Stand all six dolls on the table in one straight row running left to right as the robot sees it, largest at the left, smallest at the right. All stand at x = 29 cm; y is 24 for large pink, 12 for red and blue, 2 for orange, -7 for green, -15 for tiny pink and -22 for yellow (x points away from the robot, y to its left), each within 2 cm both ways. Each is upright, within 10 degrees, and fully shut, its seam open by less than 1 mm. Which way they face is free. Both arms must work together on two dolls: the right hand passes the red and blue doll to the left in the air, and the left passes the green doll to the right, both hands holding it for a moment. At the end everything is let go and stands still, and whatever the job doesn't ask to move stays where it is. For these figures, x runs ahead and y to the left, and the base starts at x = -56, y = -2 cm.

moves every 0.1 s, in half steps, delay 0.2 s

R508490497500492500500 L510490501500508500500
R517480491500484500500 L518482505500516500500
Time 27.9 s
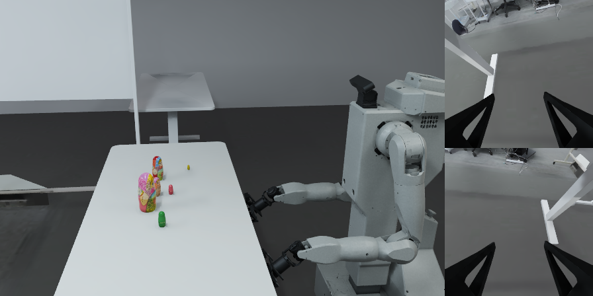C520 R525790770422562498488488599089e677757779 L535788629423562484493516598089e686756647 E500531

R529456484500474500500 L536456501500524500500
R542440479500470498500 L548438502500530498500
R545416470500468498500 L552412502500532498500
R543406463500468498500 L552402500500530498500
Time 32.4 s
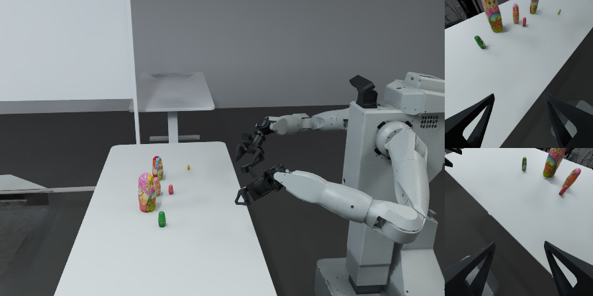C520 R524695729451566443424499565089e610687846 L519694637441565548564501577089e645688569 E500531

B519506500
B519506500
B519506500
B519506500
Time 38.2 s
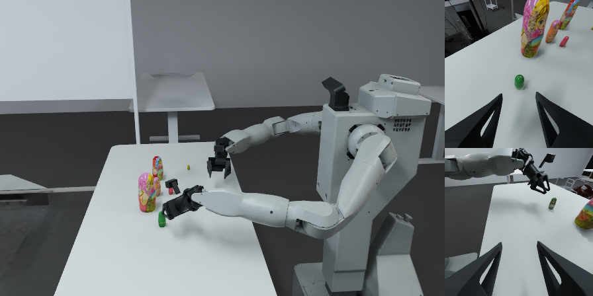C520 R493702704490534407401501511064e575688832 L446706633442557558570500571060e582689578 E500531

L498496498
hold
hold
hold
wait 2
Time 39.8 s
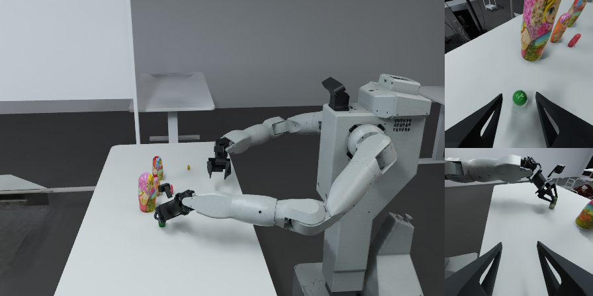C520 R493702704490534407401501511064e575688832 L436715642441557557570501571045e574691589 E500531

L502502506500500500489
L502502506500500498491
L502502504500500500492
L502502504500502500492
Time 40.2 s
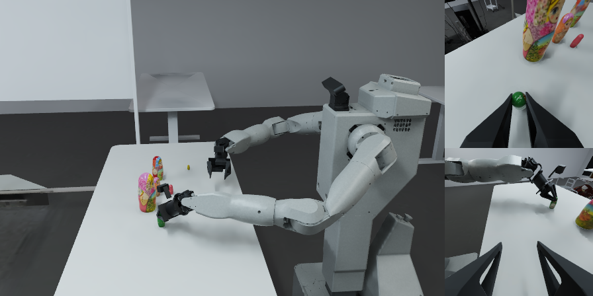C520 R493702704490534407401501511064e575688832 L436715642441557557570501571023e574691589 E500531

L502492504
L500480500
L500464500
L500448500
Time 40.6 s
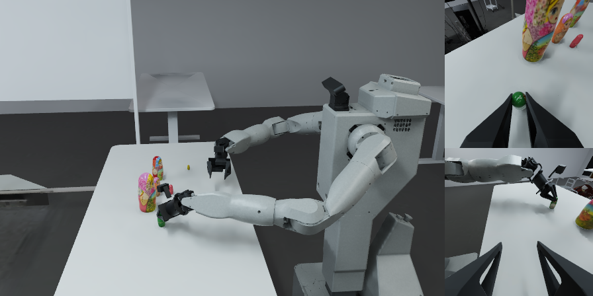C520 R493702704490534407401501511064e575688832 L436714643441557558570501571023e573691589 E500531

L500460500
L498478496
L501498492
L503504492
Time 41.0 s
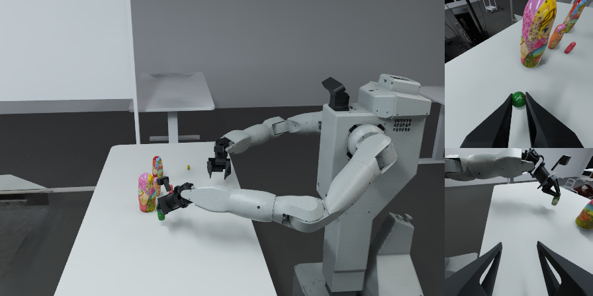C520 R493702704490534407401501511064e575688832 L435706644441556558571501571023e573689589 E500531

L502506494
L502504494
L502502496
hold
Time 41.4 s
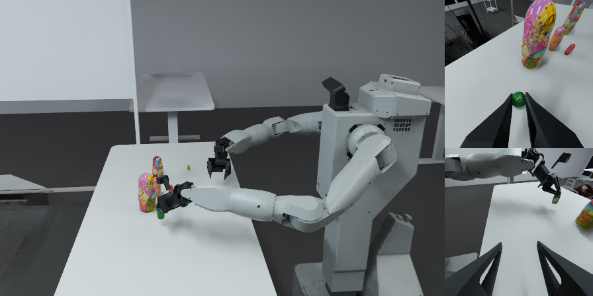C520 R493702704490534407401501511064e575688832 L436706643441556558571501571023e573688589 E500531

hold
hold
hold
L511498509500500500479
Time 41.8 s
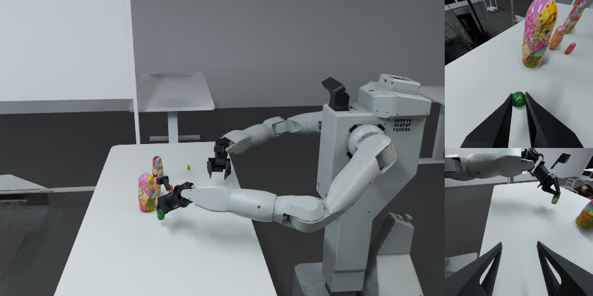C520 R493702704490534407401501511064e575688832 L436707643441557558571501571023e573689588 E500531

L521496518
L540496531500504500490
L551494538500506500490
L557492541500510500490
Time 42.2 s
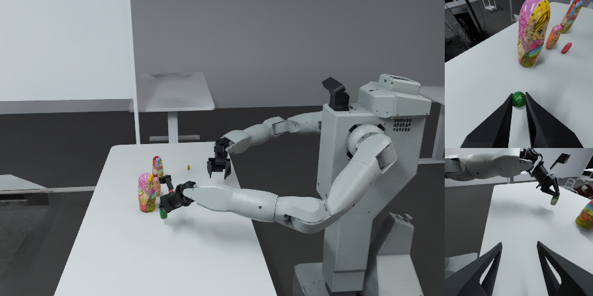C520 R493702704490534407401501511064e575688832 L440707647443557559572501570023e575690586 E500531

L557492541500514500490
L557492541500516500490
L557492543500518500490
L557490543500518502490
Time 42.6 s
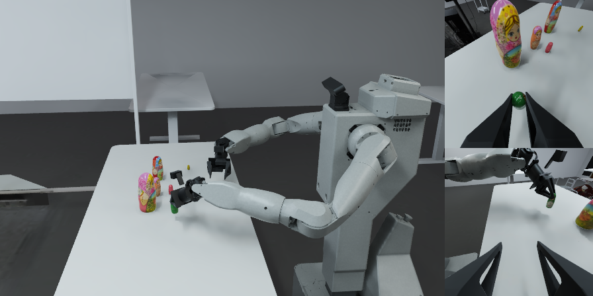C520 R493702704490534407401501511064e575688832 L451705656448557564578500563023e579691583 E500531

L557492543500516502490
L559494545500516500490
L556494547500518500490
L556492547500518500490
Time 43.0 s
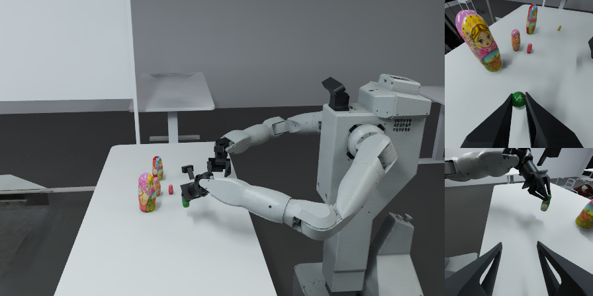C520 R493702704490534407401501511064e575688832 L463703665456556570585501553023e582691580 E500531

L554490547500518502490
L554490547500518502490
L554490547498516500490
L552490548500516500490
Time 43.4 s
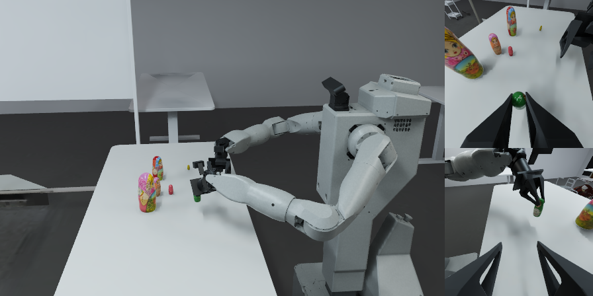C520 R493702704490534407401501511064e575688832 L474701674465556575591500542023e584691578 E500531

L550490546500516502490
L530494529500510502490e498488496
L524494528500508502490e496486496
L522488526
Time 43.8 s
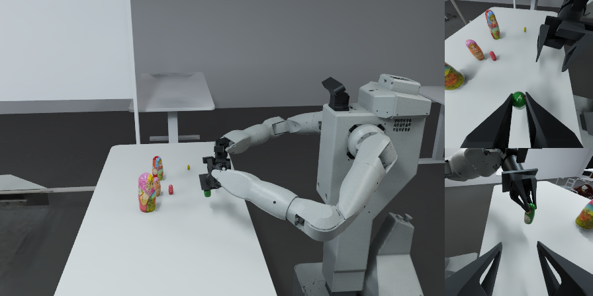C520 R493702704490534407401501511064e575688832 L484701684474557578595500532023e584691578 E500531

L518484524500504504490
L520486524
L510492519
L508494519500502500490
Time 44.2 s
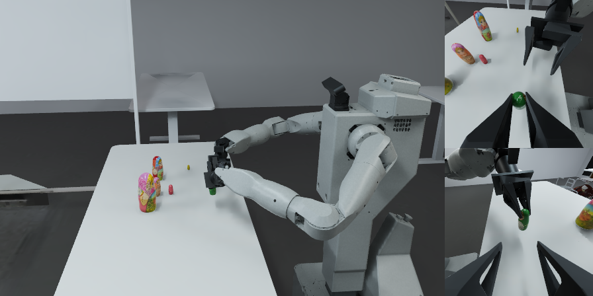C520 R493702704490534407401501511064e575688832 L488700688476557579596500529023e584690578 E500531

L507496519
L506494521
L507494519e492488501
L507496519e492484499
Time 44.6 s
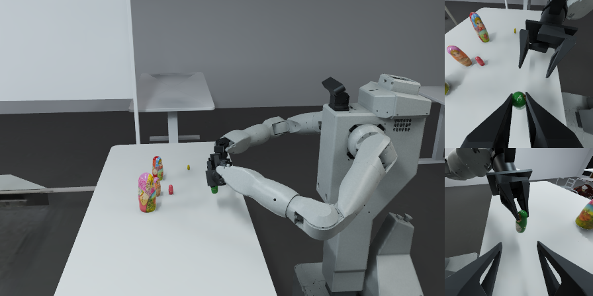C520 R493702704490534407401501511064e575688832 L490700690477557579596500528023e583690578 E500531

L503492512
L498490506
L494490502
L496494502
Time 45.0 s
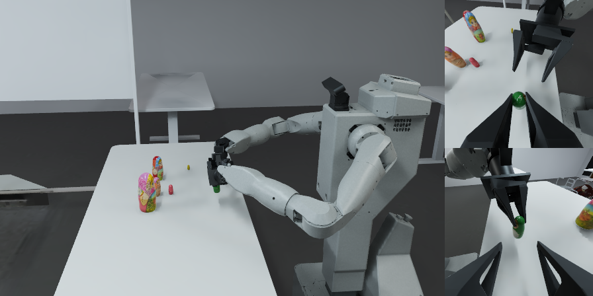C520 R493702704490534407401501511064e575688832 L492700693478558579596499528023e582689578 E500531

L496494500
L496494500
L496496502
L498496500
hold
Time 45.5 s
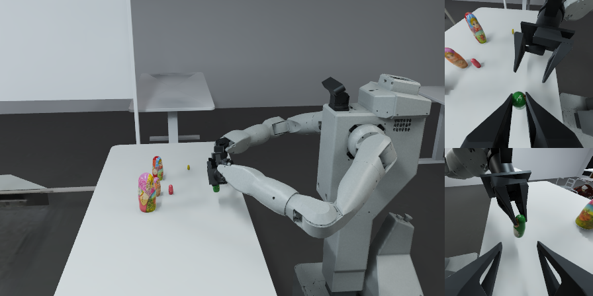C520 R493702704490534407401501511064e575688831 L491700693477557579596500528023e582689578 E500531

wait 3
R496516476
R492528451
R496528452
R502520452
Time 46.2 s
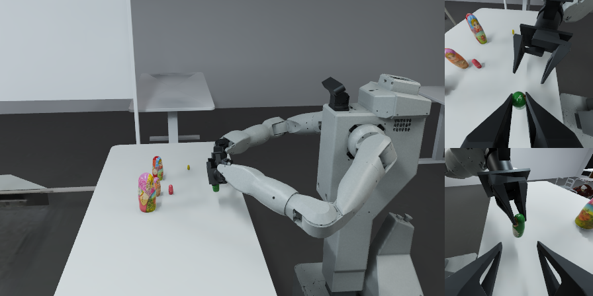C520 R491704701488535407401501513064e574689830 L491699693477557579596500528023e582689578 E500531

R497514458
R495510461
R497510466
R500508474
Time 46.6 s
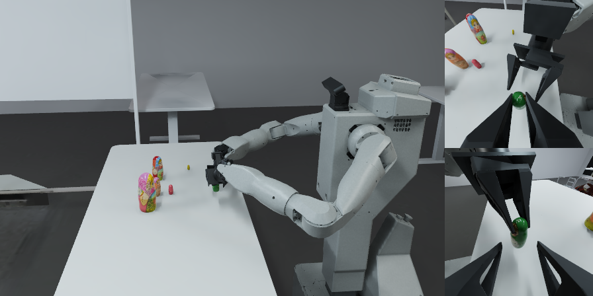C520 R491708693489534407401501512064e570692824 L491699693477557579596500528023e582689578 E500531

R498506480
R497506484
R497506484
R497506484
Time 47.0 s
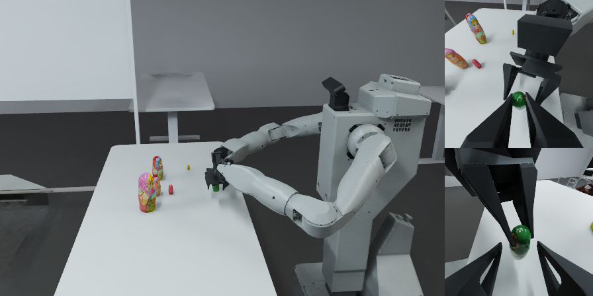C520 R491709688490534406401501511064e568694821 L491699693477557579596500528023e582689578 E500531

R497506484
R499504484
R501504490502498502460
R500502496502498502460e501510492
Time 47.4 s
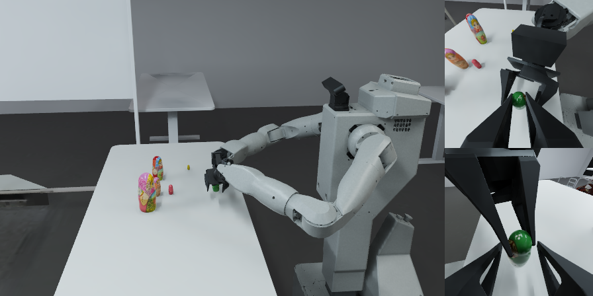C520 R491710685490534406401501511064e567695819 L491699693477557579596500528023e582689578 E500531

R498500500502500500469e502510494
R498500500500502498489
R500502498500500498491
R502502498500500498492
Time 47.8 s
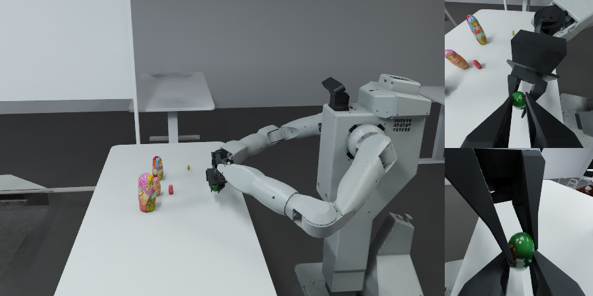C520 R491710685490534407401499510027e567696818 L491699693477557579596500528022e582688578 E500531

R500500500500500500492
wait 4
R500500500500500500474 L500500500500502500532
L500500500500502500532
L501492490500500500527
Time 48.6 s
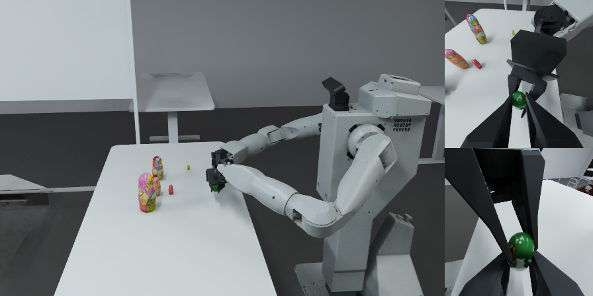C520 R491710685490535407401500510026e567696818 L491699693477557579596500528026e582688578 E500531

L503486482500500500507
R500498506 L506482472
R501498510 L507476464e516472471
R501498518 L491482463500498502500e512472477
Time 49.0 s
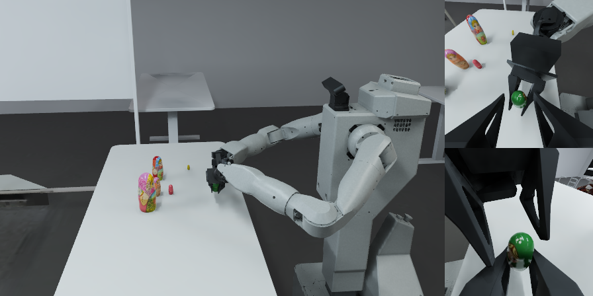C520 R491711685490535407401500510026e567696818 L492698691477557579596500528052e583687577 E500531

R500500524 L475484462502496504500
R492502529 L455498462504486504500
R486502529500504500490 L443510463508478505500
R476502526500510500490 L438520467510472505510
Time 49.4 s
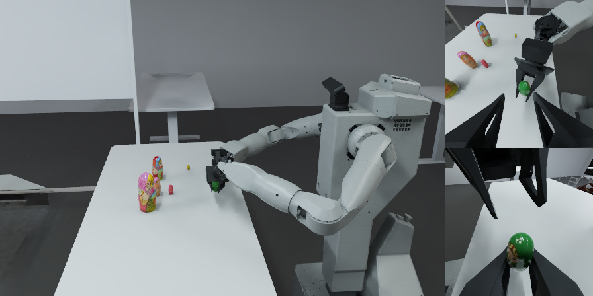C520 R491711688490535407401500510026e568696819 L488693685473555579595503531052e585685574 E500531

R468506529500516500490 L442526469512470505510
R462510529500518500490 L444526473511468507516
R462512529500520500490 L444526477513468507511
R462514525500520500490 L443524481513470507516
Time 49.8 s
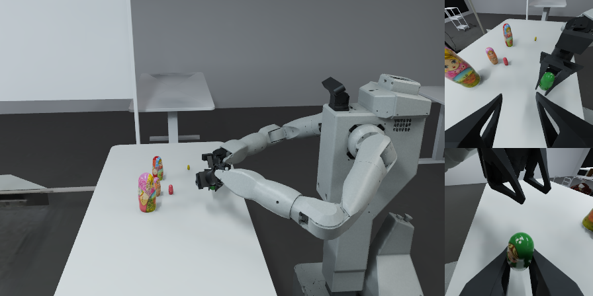C520 R486711692483535408402500518026e570696821 L475696677452547574585505552065e587689575 E500531

R464514523500520498490 L443526483513470507511
R462514523500520498490 L443526485513468507516
R462514523500520500490 L443526485513470507511
R462516521500520500490e509522493 L443526487513470507506
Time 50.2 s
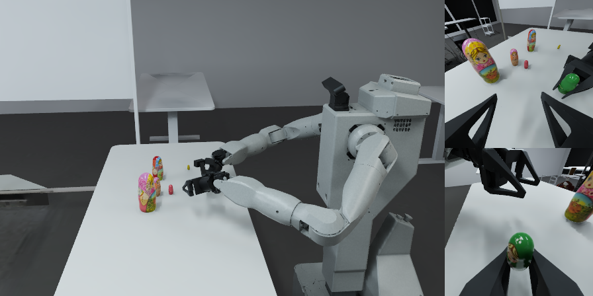C520 R478714696470535411405500532026e571698821 L462698672433537564570505571084e588697578 E500531

R464518519500520500490e509524491 L441526487513468509500e492554548
R467524513500518498490 L441524491511470507500e489552555
R471528510500514498490 L440532497511474507500
R475522508500510500490 L444532503510482505500
